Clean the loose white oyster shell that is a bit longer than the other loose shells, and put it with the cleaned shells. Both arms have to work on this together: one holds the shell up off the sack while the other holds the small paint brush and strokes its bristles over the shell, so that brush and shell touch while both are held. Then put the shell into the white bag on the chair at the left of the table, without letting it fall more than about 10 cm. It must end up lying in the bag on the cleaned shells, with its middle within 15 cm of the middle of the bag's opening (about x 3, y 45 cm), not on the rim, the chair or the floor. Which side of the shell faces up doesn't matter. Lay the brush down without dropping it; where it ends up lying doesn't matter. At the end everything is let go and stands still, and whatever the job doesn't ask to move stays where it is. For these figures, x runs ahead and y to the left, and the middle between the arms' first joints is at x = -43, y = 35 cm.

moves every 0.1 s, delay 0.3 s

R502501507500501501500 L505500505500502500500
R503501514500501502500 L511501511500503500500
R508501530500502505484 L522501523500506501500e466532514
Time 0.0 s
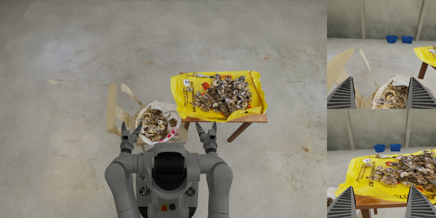C563 R569789377501535594600503498119e544743216 L441791377503536593600496499119e452741215

R511501543500503507484 L532501532500509501500e458545524
R512498555501504508479e507572560 L541499538501512501492
R514499559502504508488e508568570 L540498541502512501492
R514499563502503508479 L539500542501511501492
R514500565501504509486 L539500542501511501500
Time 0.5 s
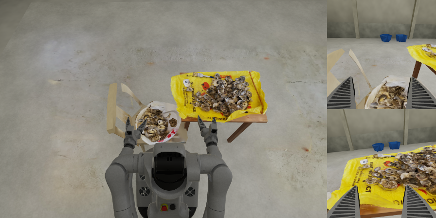C563 R573792389502537593599510494098e545760229 L451793386511537592599496489117e443753222

R515499567501505510477 L538499542501511502493
R515498568501505510485 L537499542501511502500
R515498568501505510477 L538499542501511502494
R514498568501504510486e504508578 L537500542502511502500
R511500562500506513484e499500572 L537500542502511501494
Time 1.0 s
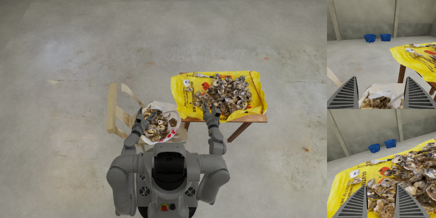C563 R581795419503537593596525486059e546784267 L471794405529537588595497470104e434776248

R511501555498509514493 L537500542501511501500
R504502545496512517500 L539499541500511501494
R498501539496513519500 L539498541500511501500
R493501534496513520500e474475550 L538499541500511502500
R492502532495513519500e480474544 L538500541499511503500
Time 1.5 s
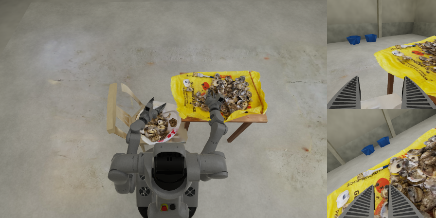C563 R589798447508541591586543473030e543786302 L491796424544537582588499453094e430786278

R499502529495513517500 L538500541498512504500
R496500530496513518500 L537500542497511504500
R494499532496514519500 L535499542497510504500
R494499535495515520500e500473536 L536498540497510504500
R499502534494515520500 L534497537498510504500
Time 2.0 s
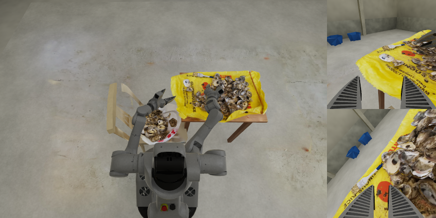C563 R590803460515553583560562449031e532773326 L511798443557542570577501436091e429784310

R502502533494516520500 L532496536498510504500
R497498535495516520500 L529496532498509503500
R495498536495516520500 L527495530499508503500
R496498534496514519500e517462534 L524496526499507502500
R499497532496513517500e523463531 L522496523499506502500
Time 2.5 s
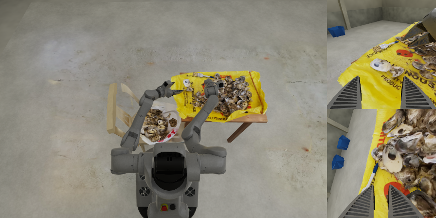C563 R590807474516568572520569431031e532757345 L527801460565551557565502424091e433771339

R503498521497510512500 L516495517499504501500
R502495515498507508500 L512494511499503500500
R501497508499503504500 L507496504
R501497504 L504497501
R502498501 L503499499
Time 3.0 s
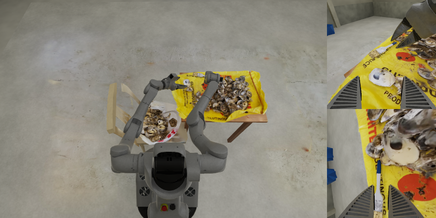C563 R588810487510577564485564425031e539741359 L537802470568555549557503418091e439757354

R501499500 L503499499
L503499499
L502499499
hold
hold
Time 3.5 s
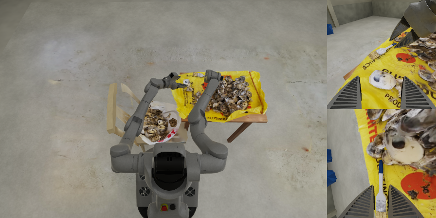C563 R589809488510577563483564425031e540738361 L538801471568555548557502418091e440755356

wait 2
R501502502 L503503502
R501504505 L505506503
R501507508500499501494 L509511506
R502508510499499501494 L511513509500501500500
R503507511499499500494 L511513508
R503506511 L510510509
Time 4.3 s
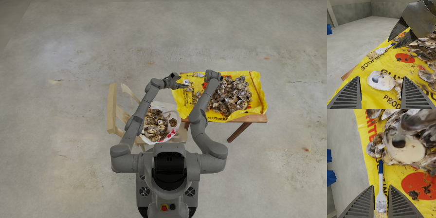C563 R589811490509577563482563425028e543737362 L540804472569555548556502417091e442753357

R504507507500499500500 L508510506
R504507505 L506508504
R503506504 L503508503
R501505503 L502508503
R501505502 L502506502
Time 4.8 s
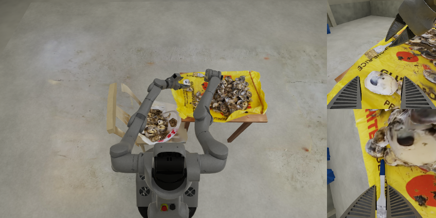C563 R589814494507578562482562424022e549734365 L544809475569555547555502417091e446748360

R502505502 L502505501
R502504501499500499495 L501503501
R502503501499500499495 L500502501e501494503
R502501501 L499502501e501495503
R502501500 L495501504
